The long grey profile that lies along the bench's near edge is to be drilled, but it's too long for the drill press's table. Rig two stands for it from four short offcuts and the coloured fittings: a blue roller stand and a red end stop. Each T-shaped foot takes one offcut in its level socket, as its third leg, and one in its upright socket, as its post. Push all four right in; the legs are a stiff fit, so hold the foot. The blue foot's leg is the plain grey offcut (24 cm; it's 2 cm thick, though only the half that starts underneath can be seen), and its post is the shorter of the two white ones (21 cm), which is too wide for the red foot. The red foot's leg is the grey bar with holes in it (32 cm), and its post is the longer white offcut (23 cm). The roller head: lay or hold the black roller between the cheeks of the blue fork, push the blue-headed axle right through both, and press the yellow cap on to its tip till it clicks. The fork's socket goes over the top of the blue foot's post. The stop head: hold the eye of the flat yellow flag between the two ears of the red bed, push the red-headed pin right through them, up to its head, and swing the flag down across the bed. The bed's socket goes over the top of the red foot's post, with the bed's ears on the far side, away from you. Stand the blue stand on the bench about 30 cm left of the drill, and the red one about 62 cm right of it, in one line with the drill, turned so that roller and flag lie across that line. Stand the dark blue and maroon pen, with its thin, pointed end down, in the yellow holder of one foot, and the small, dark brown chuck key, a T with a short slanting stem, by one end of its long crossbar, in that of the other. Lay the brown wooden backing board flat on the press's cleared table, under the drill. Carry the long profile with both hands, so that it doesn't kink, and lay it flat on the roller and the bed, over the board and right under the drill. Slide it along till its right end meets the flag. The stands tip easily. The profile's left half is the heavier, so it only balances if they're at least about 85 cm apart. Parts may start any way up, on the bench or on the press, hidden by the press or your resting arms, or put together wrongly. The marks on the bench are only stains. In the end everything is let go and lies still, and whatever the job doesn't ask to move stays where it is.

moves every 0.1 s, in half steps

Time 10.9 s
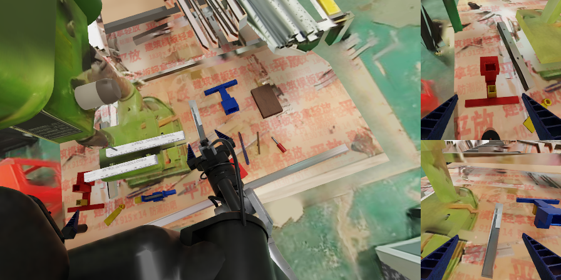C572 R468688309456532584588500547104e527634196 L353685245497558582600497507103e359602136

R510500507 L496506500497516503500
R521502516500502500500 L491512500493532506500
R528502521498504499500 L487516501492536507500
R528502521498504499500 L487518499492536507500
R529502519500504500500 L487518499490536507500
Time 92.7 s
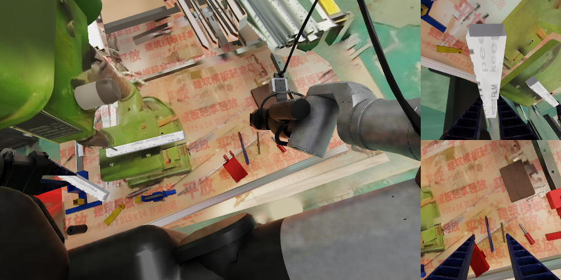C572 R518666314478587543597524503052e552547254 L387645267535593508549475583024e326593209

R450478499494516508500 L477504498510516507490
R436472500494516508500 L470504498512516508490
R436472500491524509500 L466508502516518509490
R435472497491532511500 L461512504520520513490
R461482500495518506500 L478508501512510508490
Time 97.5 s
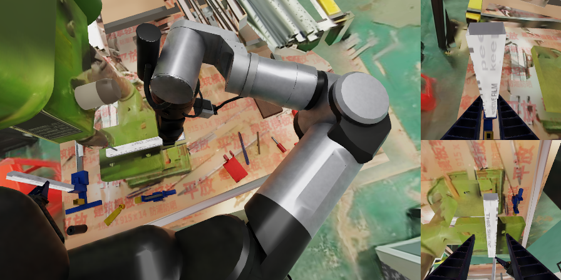C572 R449642296467594492523499403052e538589284 L343669267484555582595486528024e344605150

L495502506
L492502507
L496500505
L500502500501502503490
L503504499503502503490
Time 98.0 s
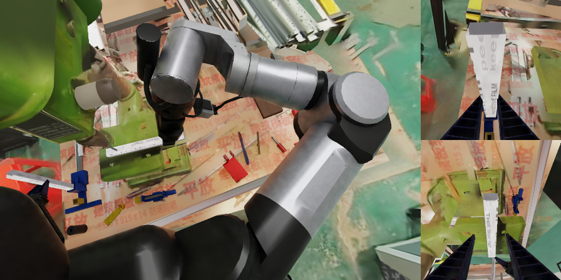C572 R449642296467594492522499403052e538589284 L342670268484554582595486527024e344605150

L506506496504500506490
L507506494504500506490
L507506494504500506490
L509506495504500506490
L509506495504500506490
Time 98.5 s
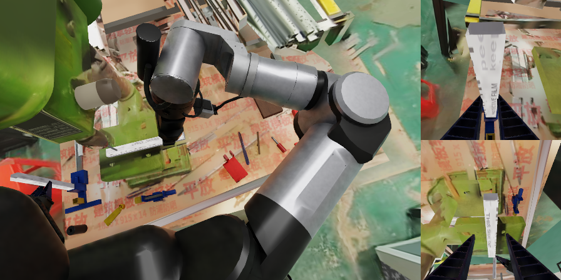C572 R449642296467594492522499403052e538589284 L344671268481550584596491527024e350610147

L506504496
L506504496502500505490
L509506495503500508490
L510508493504498506490
L506506496
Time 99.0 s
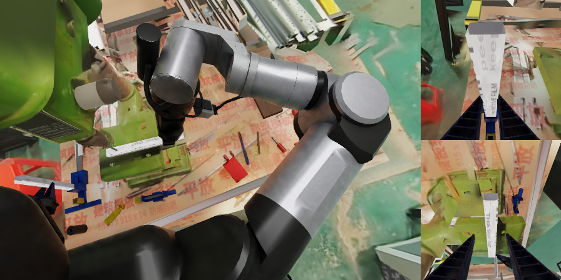C572 R449642296467594492522499403052e538589284 L345672267478546586596496527024e356615144

L506504496501500503490
L509506495504502506490
L510506493504500506490
L507506494
L505508498
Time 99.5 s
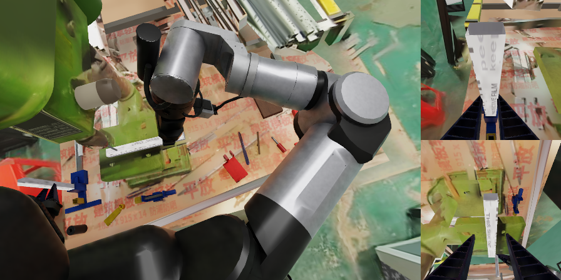C572 R449642296467594492522499403052e538589284 L346672266476543587596499527024e362618143

L503510499
L503514499
L503512499
L502512501
L502512501
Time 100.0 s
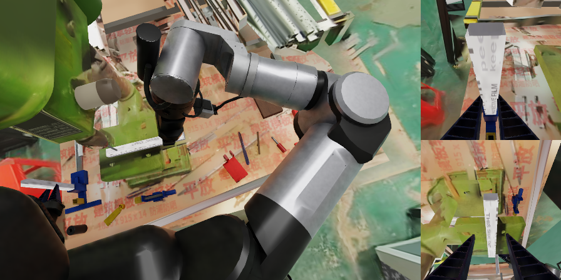C572 R449642296467594492522499403052e538589284 L346675265476543587596499527024e363619143

L502512501
L502510501
L502510501
L504510502
L504512502
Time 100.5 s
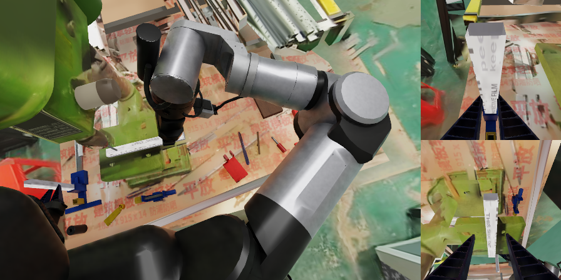C572 R449642296467594492522499403052e538589284 L346677265476543587596499527024e365620143

L502510501
L502510501
L502510501
L504512502
L504510502
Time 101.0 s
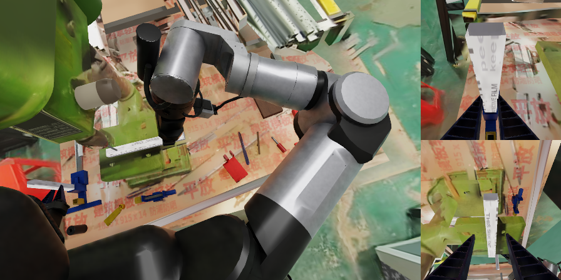C572 R449642296467594492522499403052e538589284 L347680265476543587596499527024e366622143

L501510503
L501510503
L504510502
L504510502
L503510503
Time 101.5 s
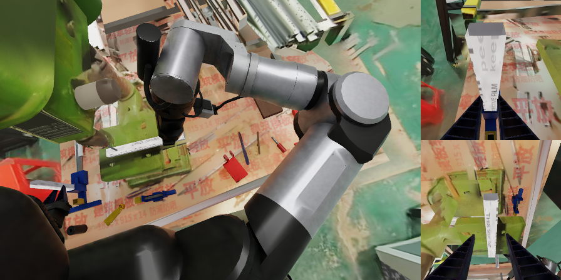C572 R449642296467594492522499403052e538589284 L347683265476543587596499527024e367623144

L501510503
L502510501
L502512501
L500500500
L500500500500500500490
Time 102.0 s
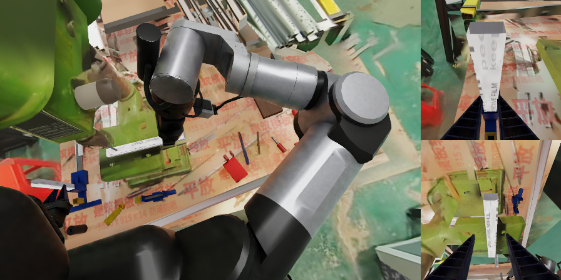C572 R449642296467594492522499403052e538589284 L346683266476542587596499527024e368624144

hold
hold
hold
hold
R493518497
R486538492502502501500
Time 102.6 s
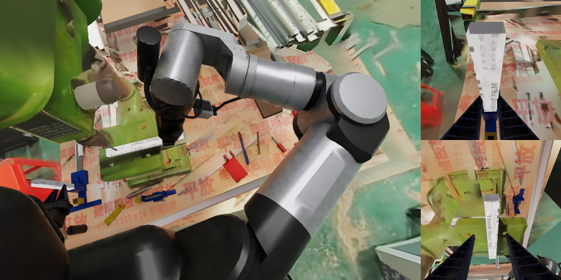C572 R448645296467594492522500402052e537590284 L347683266476542587596499527024e368624144

R485544489
R486540492
R489526495
R495514498
R497504501500500500460 L500500500500500500531
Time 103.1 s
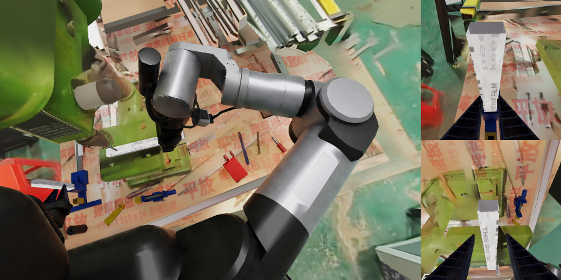C572 R446652294467594492522500402045e536594284 L347683266476542587596499527026e368624144

R500502500500500500460 L500500500500500500531
R500500500500500500462 L500500500500500500526
R500500500500500500479 L500500500500500500507
R500500500500500500478
R500500500500500500478
hold
R509484515509502504490 L501498498
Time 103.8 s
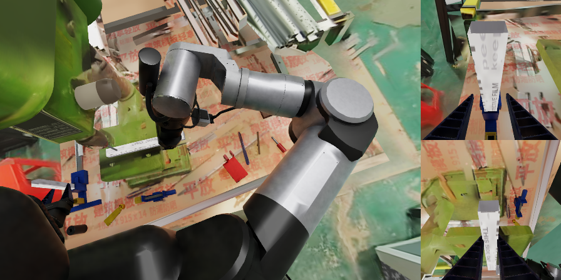C572 R446652294467594492522500402022e536594284 L346683266476542587596499527053e368624144

R519470531518506508490 L502498496
R529476548529508513490 L502496495
R535490555533508515490 L502494495
R540498553534508513490 L500494496
R542498554535508514490 L500494496
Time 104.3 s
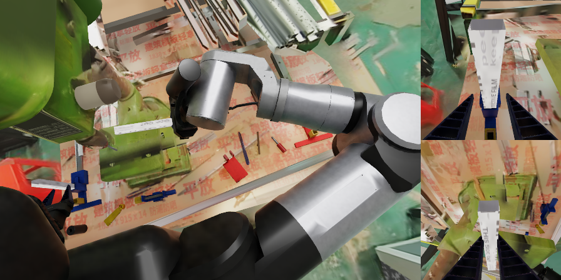C572 R454648307457589518513526404022e550586273 L347683265476543587596499527053e369623143

R542498552534506511490 L500494496
R546500549533504504490e534458449 L500494496
R529500528521502503490e518480471 L499496497
R529500528521502498490 L501496498
R541496545531502494490 L502496496
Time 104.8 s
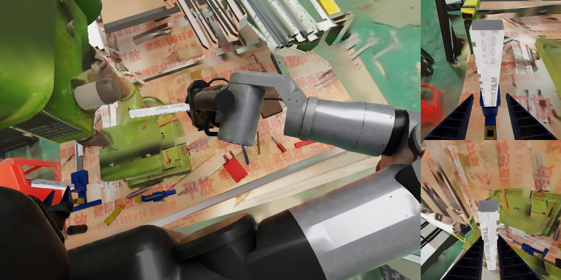C572 R465647321455577545508554416022e558576261 L347682264476543587596499527053e369623142

R531498529521500496490 L500496496
R531500525519498491490 L500494496
R544494539529498484490 L500494496
R550494540532498482490 L500494496
R550496536531498479490 L500494496
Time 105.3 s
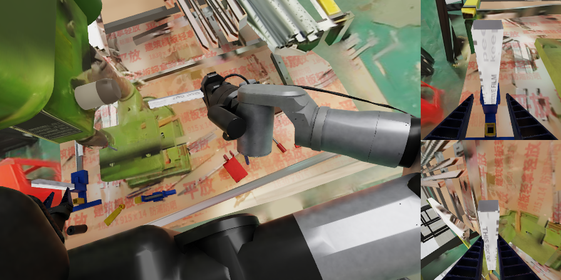C572 R477647330464568563518572433022e560572257 L348682262476543587596499527053e370622141

R551498532528498477490 L500494496
R550496529528498477490 L500494496
R550496525530496478490 L500494496
R551496518530494478490 L502494496
R555498514528494477490 L502494496
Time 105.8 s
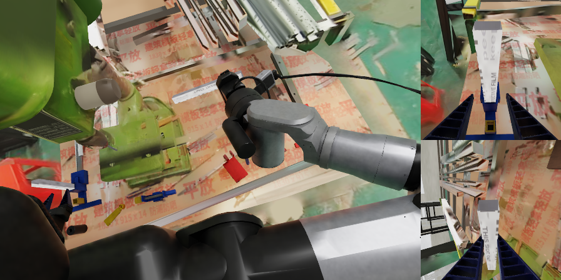C572 R490646337474555579537581455022e563578249 L348681261476543587596499527053e371621140

R557498510528494477490e517546442 L500494496
R557498506528494477490e515548432 L501494494
R558496502528494477490 L501494494
R561498501524490476490 L500494496
R564500500523488473490 L500494496
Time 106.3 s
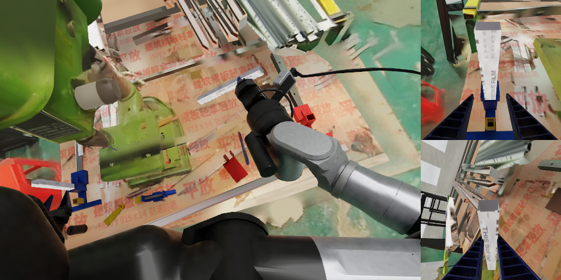C572 R505645338477540589558579480022e566586233 L348680260476543587596499527053e372620139

R566500499520488470490 L500494496
R567502497516488470490 L500496496
R565502496512488468490 L500494496
R566504495508488467490 L501494494
R564504494507486466490 L502494496
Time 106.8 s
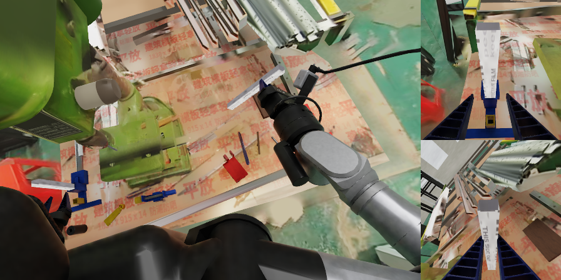C572 R520647337477536591578562496022e566586222 L349680258476543587596499527053e373619138

R566504495505486465490 L500496496
R564504494503486464490 L500494496
R563504496503486464490 L501494494
R563504496504486467490 L502494496
R563504496504486467490 L500494496
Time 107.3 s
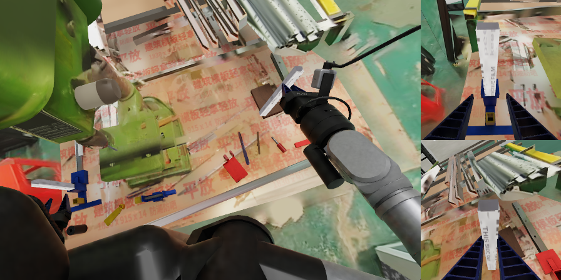C572 R537649334476541588595531511022e565583216 L349679257476543587596499527053e374617137

R564502494505486465490 L500494496
R563502496505486465490 L500494496
R539500500502494481490 L499496497
R532498501503494484490 L499496497
R536500499503490479490 L500496496
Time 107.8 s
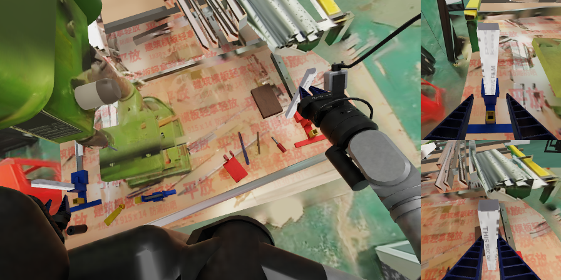C572 R549651333477545586597507522022e565584213 L349679256476543587596499527053e374617136

R540500498503494479490e499500497 L502496496
R522496501503496488490e502494501 L500496500
R518498499502496490490 L500496500
R520498500500496489490 L500496500
R520498500502496490490 L498496499
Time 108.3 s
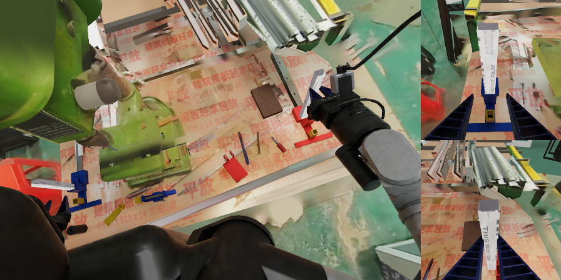C572 R555651332479547586596495526022e565584213 L350678255476543587596499527053e375616136

R515498500502496490490 L498496499
R513498501501498494490 L500496500
R510496502501498494490 L500496500
R510498502501498494490
R510498502502496495490 L499498497
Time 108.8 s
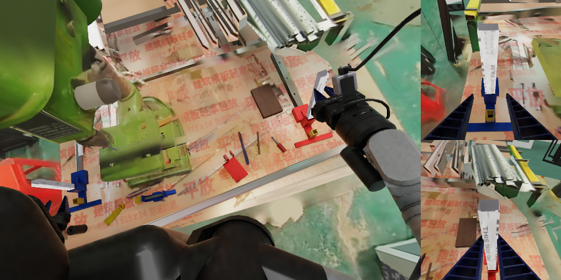C572 R558652331480548585595489529022e564585213 L350678255476543587596499527053e375616136

R510498502502496495490
R507496503
R501494503
R501494503
R501496503
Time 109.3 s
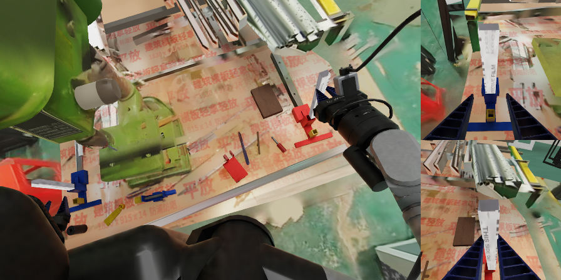C572 R560652331479548586595487530022e564586212 L350678255476542587596499527053e375616135

R501496503
R499496502
R498496504
R498496504
R499496502
R501496503
R501496503
R499496502
R498496504
R498496504
R499496502
R501496503
R500496504
R500496504
R498496504
R499496502
R499496502
R499496502
R499496502
R499496502
R501498503
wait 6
R498504499
R497508497501502498490
R498512495
R496514494
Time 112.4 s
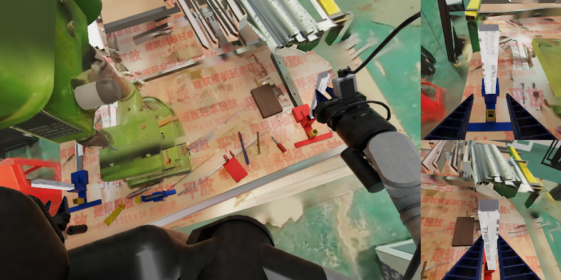C572 R560652331481547586595486529022e564586212 L350678255476542587596499527053e375616135

R497512497
R498510499
R497506503
R490504507
R491502505
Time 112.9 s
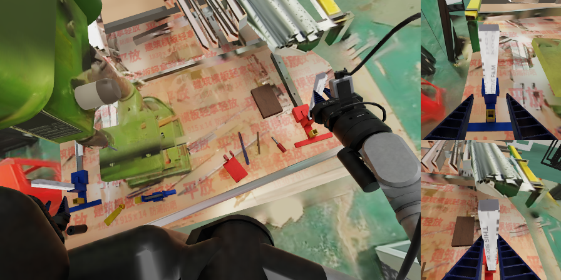C572 R559654332481547586595486529022e564588212 L350678255476542587596499527053e375616135

R498504499501500503490
R504506495504500506490
R507506494504500506490
R510508493501500507490
R500500500500500500490
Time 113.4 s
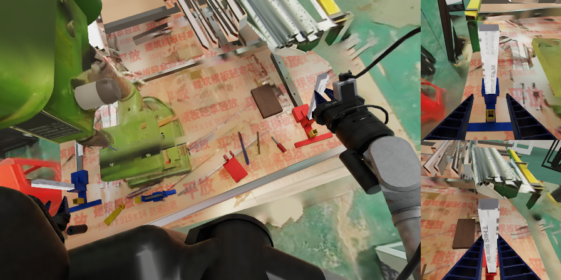C572 R560654332479544588595488528022e563593210 L350678255476542587596499527053e375616135

R500500500500500500490
hold
hold
R500490500
R500480500
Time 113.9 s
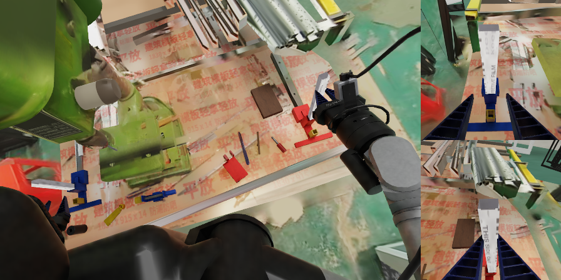C572 R560653331479544587595488529022e563593210 L350678255476542587596499527053e375616135

R498484499
R498494499
hold
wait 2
R497504497
R494508493501502498490
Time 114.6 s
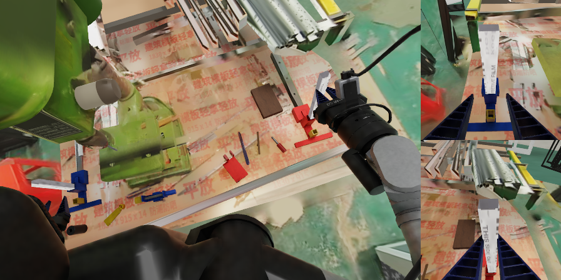C572 R560652331479544587595488529022e563591210 L350678255476542587596499527053e375616135

R496510494
R495510496
R499510497
R495508502
R490506507
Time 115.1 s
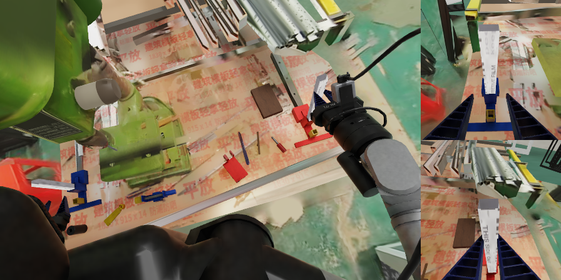C572 R559654331480544588595488528022e563592209 L350678255476542587596499527053e375616135

R491502505
R498504499502498501490
R504506495503498503490
R507506494503500508490
R509504495503500508490
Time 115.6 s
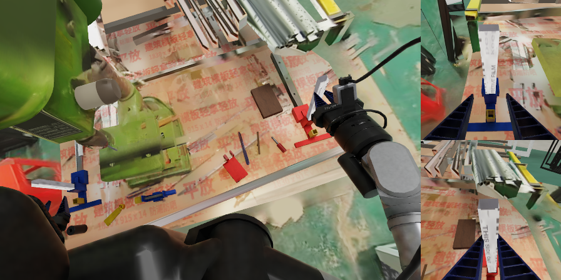C572 R559655330479541589595489528022e561597208 L350678255476542587596499527053e375616135

R510504493503500508490
R510504493505500509490
R507504494504500506490
R507504494502500505490
R509504495504500506490
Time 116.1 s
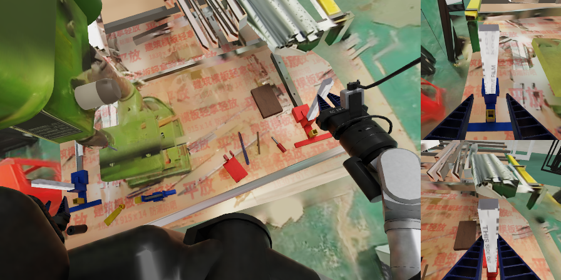C572 R562656329476537590596494528022e559603206 L350678255476542587596499527053e375616135

R509504495504500506490
R509504495503500508490
R511504494503500508490
R509504495502500505490
R509504495504500506490
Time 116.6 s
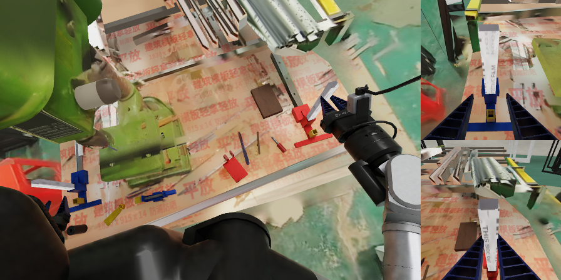C572 R564657327474533591596498528022e556608206 L350678255476542587596499527053e375616135

R510504493504500506490
R509502495502502505490
R504506500
R502512501
R500514500
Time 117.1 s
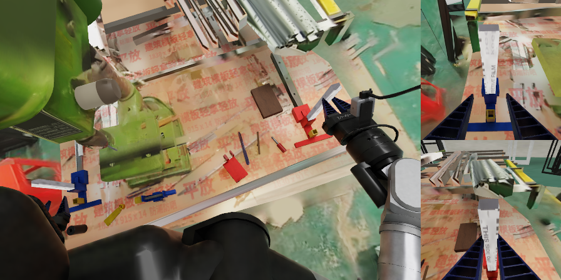C572 R565658327474531592596501527022e555611206 L350678255476542587596499527053e375616135

R498516499
R498518499
R500516500
R500514500
R498516499
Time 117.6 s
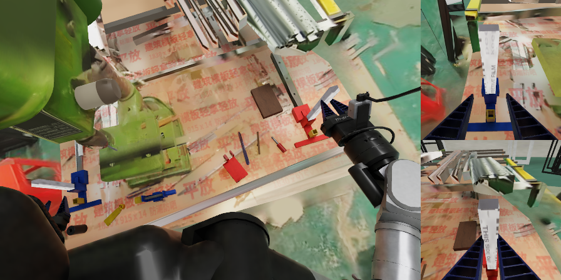C572 R565661327474531592596501527022e554614207 L350678255476542587596499527053e375616135

R498516499
R498516499
R498516499
R498514499
R498514499
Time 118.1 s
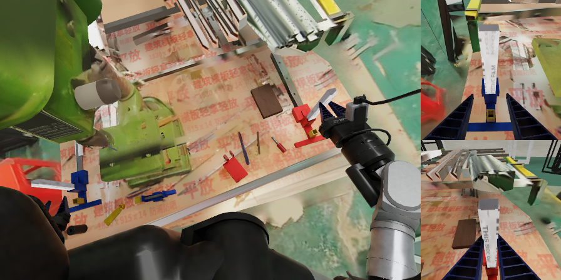C572 R565665327474531592596500527022e553616208 L350678255476542587596499527053e375616135

R498516499
R498516499
R498516499
R498518499
R498516499
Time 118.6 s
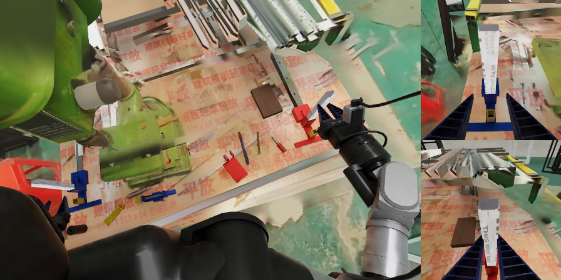C572 R565668327474530592596500527022e552618209 L350678255476542587596499527053e375616135

R498510499
R500500500
hold
hold
hold
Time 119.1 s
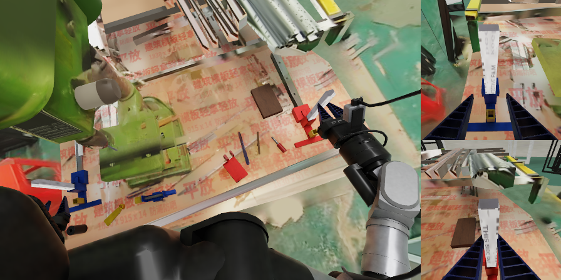C572 R565667327474530592596501527022e552618209 L350678255476542587596499527053e375616135

hold
R500502500500500500530
R500502500500500500530
R500502500500500500524
R498502499502500501506
hold
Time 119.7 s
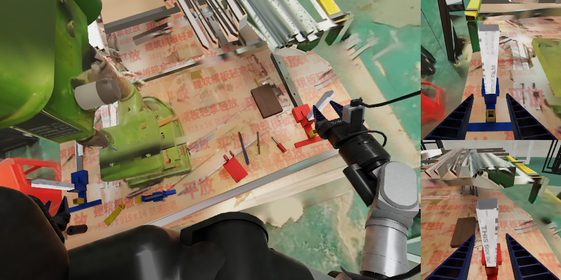C572 R565668327474530592596500527051e552618209 L350678255476542587596499527053e375616135

hold
hold
R507488475
R517480446
R516486455
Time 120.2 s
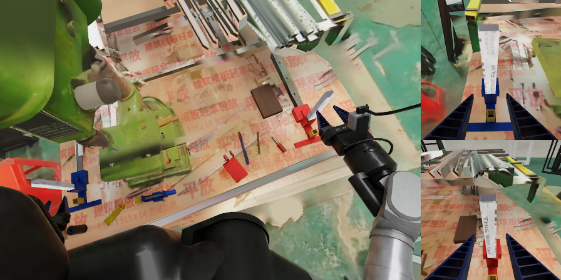C572 R567666321474530592596501527051e552615205 L350678255476542587596499527053e375616135

R499500462488502497500
R484510458476502494500
R468526464468502492500
R458536477466502493500
R450540480464500493500
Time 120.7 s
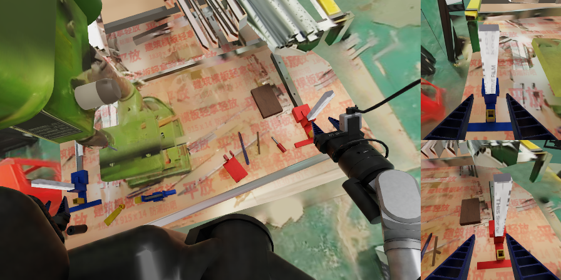C572 R563670314479549585597502523051e557601200 L350678255476542587596499527053e375616135

R449544477464500493500
R442548474470500493500
R441550471476500494500e526422579
R445546471480500495500
R446544474490500498485
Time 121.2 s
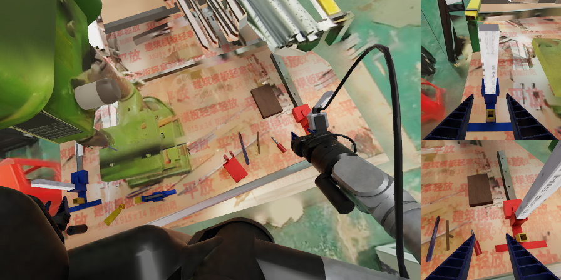C572 R549681309484569571598502521048e566578218 L350678255476542587596499527053e375616135

R442544474498502499485
R441542476500502500491
R438538481512504497500
R438536483522508495500
R450528484516508498500
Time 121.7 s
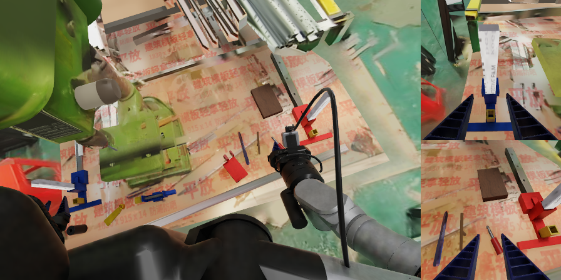C572 R536691304489563577598496517036e565589218 L350678255476542587596499527053e375616135

R458520492521508498500
R459518495531510494500
R457526487529510500500
R467524492523506504500
R476520496518504504500
